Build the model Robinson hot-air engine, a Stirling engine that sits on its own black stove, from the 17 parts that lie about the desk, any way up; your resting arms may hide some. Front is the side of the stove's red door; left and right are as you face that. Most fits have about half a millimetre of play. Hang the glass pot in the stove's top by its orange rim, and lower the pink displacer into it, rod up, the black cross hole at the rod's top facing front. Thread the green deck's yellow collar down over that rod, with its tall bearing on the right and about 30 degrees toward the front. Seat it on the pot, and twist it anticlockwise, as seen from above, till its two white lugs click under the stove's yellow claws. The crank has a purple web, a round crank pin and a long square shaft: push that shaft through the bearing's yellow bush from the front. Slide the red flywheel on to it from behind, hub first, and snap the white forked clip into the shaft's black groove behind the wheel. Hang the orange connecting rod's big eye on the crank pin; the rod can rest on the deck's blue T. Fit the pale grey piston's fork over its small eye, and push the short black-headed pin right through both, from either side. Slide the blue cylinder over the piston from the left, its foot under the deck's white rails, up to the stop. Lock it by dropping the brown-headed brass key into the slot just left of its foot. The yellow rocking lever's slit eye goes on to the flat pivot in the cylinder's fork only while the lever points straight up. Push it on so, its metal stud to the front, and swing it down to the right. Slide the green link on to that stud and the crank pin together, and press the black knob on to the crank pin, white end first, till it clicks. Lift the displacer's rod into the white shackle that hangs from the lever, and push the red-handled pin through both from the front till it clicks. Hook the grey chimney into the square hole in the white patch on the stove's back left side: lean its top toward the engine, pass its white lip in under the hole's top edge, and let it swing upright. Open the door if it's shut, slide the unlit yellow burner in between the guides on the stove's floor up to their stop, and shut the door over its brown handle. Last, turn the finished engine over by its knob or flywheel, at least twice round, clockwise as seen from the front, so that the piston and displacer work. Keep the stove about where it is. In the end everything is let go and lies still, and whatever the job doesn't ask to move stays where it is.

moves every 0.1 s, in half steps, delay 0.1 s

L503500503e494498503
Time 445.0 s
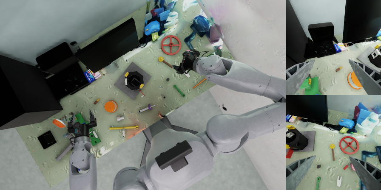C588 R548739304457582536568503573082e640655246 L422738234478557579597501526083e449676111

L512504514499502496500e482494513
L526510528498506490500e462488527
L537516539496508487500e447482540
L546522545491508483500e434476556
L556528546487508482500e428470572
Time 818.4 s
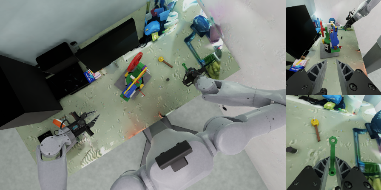C588 R565769297473576559579482559009e642674239 L446728233561557554567500425022e430664129

R405460497525488535492e501564453
R390452490525484538492e494568460
R381446482523482539492e487568468
R379442475520482536492e481568476
R381436471520480534492e477564483
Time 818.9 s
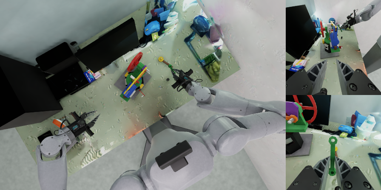C588 R538758293444549566573493568009e641688230 L446728233561557554567500425022e430664129

R388432466519480532492e477558489
R402436466516482529492e476550493
R420444470513486524492e477542498
R442458477512490517492e483530500
R464472485506492511492e489518500
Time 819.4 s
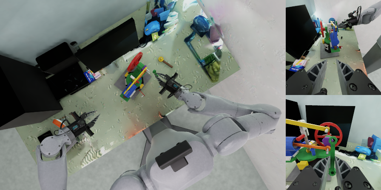C588 R517745285427527562564497577009e637699228 L446728233561557554567500425022e430664129

R486488495503496506492e496506501
R496496501
hold
hold
hold
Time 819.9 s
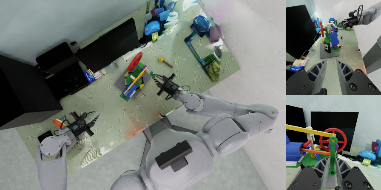C588 R514742284424523561562498578009e635701228 L446728233561557554567500425022e430664129

hold
R497502503
R493506504499498499492
R492504506
R492500509
R492500506
R492500506
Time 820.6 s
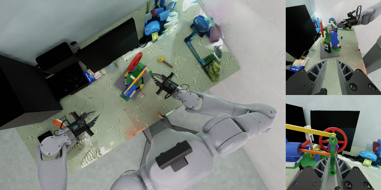C588 R513743285424524560562498579009e634703228 L446728233561557554567500425022e430664129

R493500504
R494500503
R494500503
R494500503
R497496503
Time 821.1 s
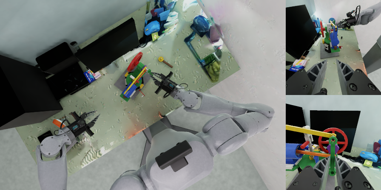C588 R511743286424524560562498579009e633704228 L446728233561557554567500425022e430664129

R499494501
R499490501499500501492
R499486499
R499486499
R500488500499500501492
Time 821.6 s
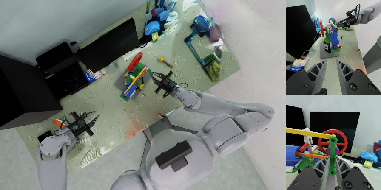C588 R511741286424524560562499579009e633704229 L446728233561557554567500425022e430664129

R500492500
R501496499
hold
hold
hold
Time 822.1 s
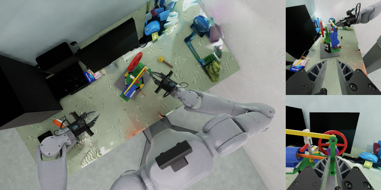C588 R511740286424524560562500579009e633704229 L446728233561557554567500425022e430664129

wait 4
R496500501500498503492
R494500506500498506492
R497502506
R496502504506500506492
R493502504510500513492
R494506506510502515492
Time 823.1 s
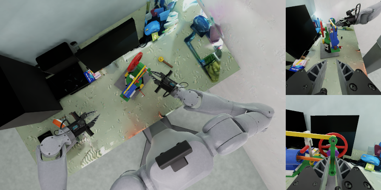C588 R510739287422516560561501579009e632705228 L446728233561557554567500425022e430664129

R494506506512502514492
R493504504512500514492
R493504507512500514492
R496504504506500508492
R497502503
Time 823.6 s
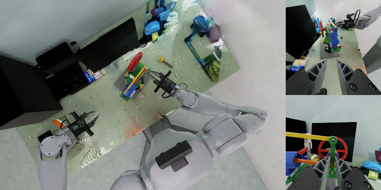C588 R509740288421501561561501579009e629710225 L446728233561557554567500425022e430664129

hold
hold
R496502501
R493502504
R493500504
R493500504
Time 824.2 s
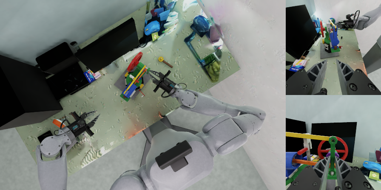C588 R508740289421501561561501579009e628711225 L446728233561557554567500425022e430664129

R493500504
R494502506
R493500504
R492500506
R493500504
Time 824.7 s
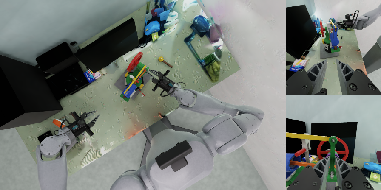C588 R507740290421501561561501579009e627712226 L446728233561557554567500425022e430664129

R497502503
hold
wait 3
R499500501500500500514
R499500501500500500508
hold
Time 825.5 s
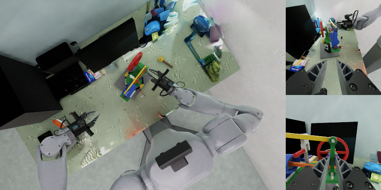C588 R506739290421501561561501579018e627713226 L446728233561557554567500425022e430664129

hold
hold
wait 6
R518502487e513490487
R548502463e533468463
R554502455e539460460
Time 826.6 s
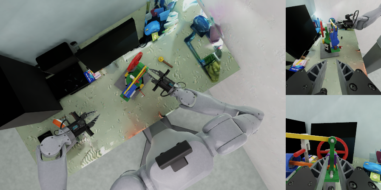C588 R510739288421500561561501579017e628711224 L446728233561557554567500425022e430664129

R531506471e522474477
R510502490
R501496499
R500496500
hold
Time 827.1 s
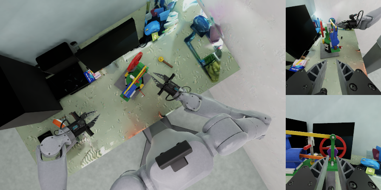C588 R514740284421501561561501579017e632707220 L446728233561557554567500425022e430664129

hold
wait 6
R504504501500500497500e501496501
R516518510497502492500e509488508
R533538521493502485500e516476518
R550554532488504478500e523462528
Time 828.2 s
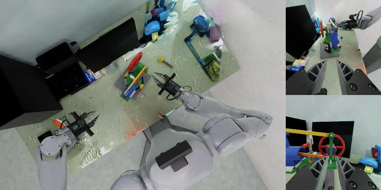C588 R517743286422507562562500578017e634704223 L446728233561557554567500425022e430664129

R567568540485504469500e527448538
R580572544484504462500e529436548
R590572548482504458500e526426556
R596568551481504454500e521416565
R597560552479502452500e511410575
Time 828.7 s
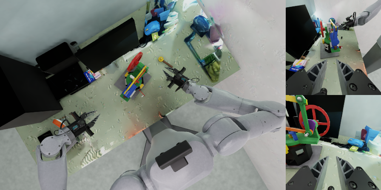C588 R535759296431538562565494576017e639691233 L446728233561557554567500425022e430664129

R591550550479500452500e498406582
R580540544481498454500e484406588
R564530537480496455500e470408591
R544522529477494455500e455414593
R526502534482492458500e445422583
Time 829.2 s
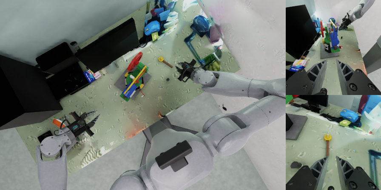C588 R556773304457577546559485579017e637671252 L446728233561557554567500425022e430664129

R498492525480494464500e421418599
R483496506473490459500e386398626
R463496486468486455500e350378652
R444494465464482454500e315358674
R430492446461478454500e282338687
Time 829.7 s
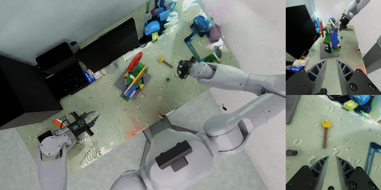C588 R557777302474592531554487583017e632673258 L446728233561557554567500425022e430664129

R421488432461474457500e258318689
R420482428468472464500e245300682
R426482445480476481500e252278658
R451494453486486489500e266264632
R475500457486490486500e273254622
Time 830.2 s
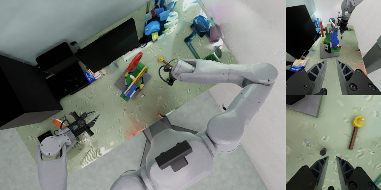C588 R544776285494600506540497592017e620681269 L446728233561557554567500425022e430664129

R485500472487490487500e277248618
R494498489489490489500e284242614
R499498496490490487500e287240614
R499498496490490487500e287240614
R499498496490492487500e287240614
R499498496490492487500e287240614
R497498497491492489500e287240614
R497498497491492489500e287240614
R497496497491492489500e287238614
R497496497491492489500e287238614
R497496497491492489500e287238614
R497496497491492489500e287238614
R497496497491492489500e287238614
R497496497491492489500e287238614
R497496497491492489500e287238614
R500500500500500500500
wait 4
R496500501500504500500e500502500
R490498504500514503500e499506499
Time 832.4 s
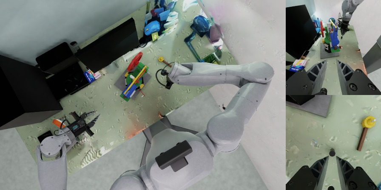C588 R542776282495600504540498591017e618683270 L446728233561557554567500425022e430664129

R482498510500526506500e497512497
R483498512499534504500e497516497
R490500507497540500500e496520496
R501500501494542497500e497522494
R511502494493540493500e498520493
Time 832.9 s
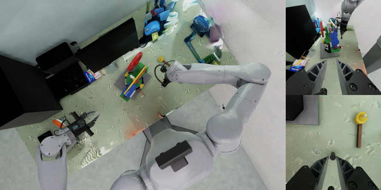C588 R540776283495600504567500574017e617687270 L446728233561557554567500425022e430664129

R515502490493532493500e498516493
R508502491494518494500e499510496
R504502499497508497500e499504499
hold
hold
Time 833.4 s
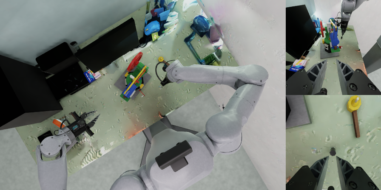C588 R542776282500600500578500563017e617689269 L446728233561557554567500425022e430664129

hold
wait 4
R500500500500500500517
R500500500500500500517
R500500500500500500510
hold
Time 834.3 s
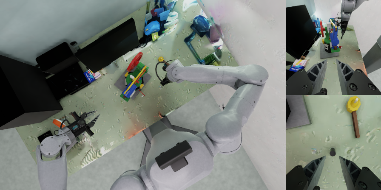C588 R542776282500600500578500563033e617690269 L446728233561557554567500425022e430664129

hold
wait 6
R500520500e496508499
R500560500e487526496
R501572493e484532496
R504542487e489520497
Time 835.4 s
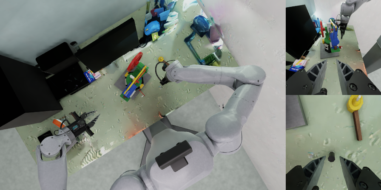C588 R542785283499600501578500562033e616692268 L446728233561557554567500425022e430664129

R500510492
R499500499
hold
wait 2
R500500500500500500467
R500500500500500500467
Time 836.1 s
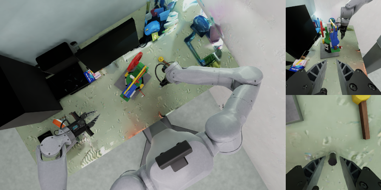C588 R542786282500600500578500563027e615694268 L446728233561557554567500425022e430664129

R500500500500500500481
R500500500500500500484
R500500500500500500484
R500500500500500500484
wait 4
R499482501e501494501
R499448501e509478506
R499438504e511472505
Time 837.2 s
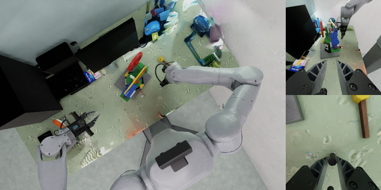C588 R542782280500600499578501562017e615693268 L446728233561557554567500425022e430664129

R499462510e507484504
R500488506
hold
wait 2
R503500503501502499490e501500499
R510506510506506500490e506500494
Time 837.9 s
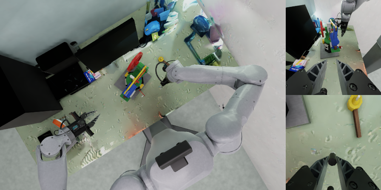C588 R542777282500600500578500562017e617690268 L446728233561557554567500425022e430664129

R520512517511510500490e515500487
R537518522517516500490e525500480
R547520529523520500490e532498473
R557520533527522501490e536494468
R563514539531522502490e539488465
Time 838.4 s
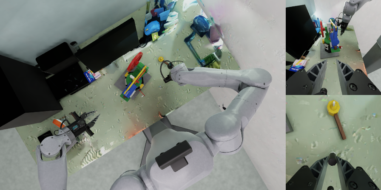C588 R549780290500598518586491550017e622689264 L446728233561557554567500425022e430664129

R570506543535520501490e540480464
R570494546541514504490e539474465
R562480546544508506490e538466467
R554466542544504506490e535460473
R537452536544496509490e528456477
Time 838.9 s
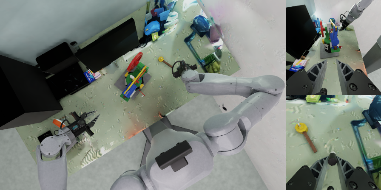C588 R563776305499584555593480532017e631683256 L446728233561557554567500425022e430664129

R517442528544488512490e524452481
R500436514540482514490e517452488
R480434497536476515490e511452494
R464434485533470518490e506454500
R454438472526468519490e501460504
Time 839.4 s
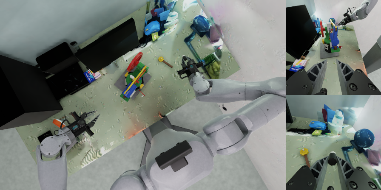C588 R561757312477553581591481538017e636673253 L446728233561557554567500425022e430664129

R450444465520470517490e499464507
R450450463516470515490e497472509
R456462460510474515490e495476511
R470476465506482511490e493482510
R485494472501488504490e494490509
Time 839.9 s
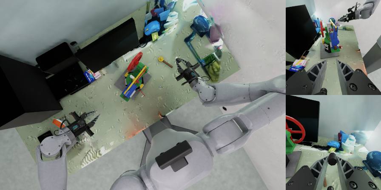C588 R548742305450533580581487557017e636665255 L446728233561557554567500425022e430664129

R497506483e497494506
R498504493
R499502496
hold
hold
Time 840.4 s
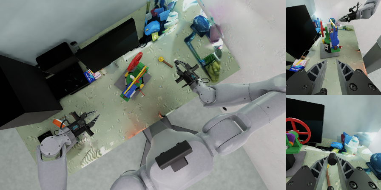C588 R547742302446532578579487560017e635666255 L446728233561557554567500425022e430664129

hold
R497502497501498501490e503506497
R484502496506494506490e507526487
R472504495511490508490e512554473
R457504492517488514490e514578460
R449512481520486514490e511596449
R443522467520484511490e502608441
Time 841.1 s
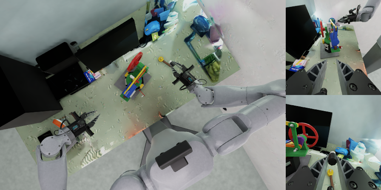C588 R538742298435518574572485567017e636678248 L446728233561557554567500425022e430664129

R433526460520484511490e492612436
R429528456519484510490e479610435
R426530453516484507490e469600440
R431526456514488505490e467584448
R443520464511492503490e468564461
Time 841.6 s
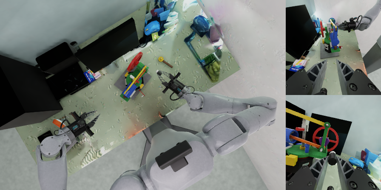C588 R520748286423501563561475575017e634701235 L446728233561557554567500425022e430664129

R461514477504496501490e478540476
R484506493e490518490
R496502499
hold
hold
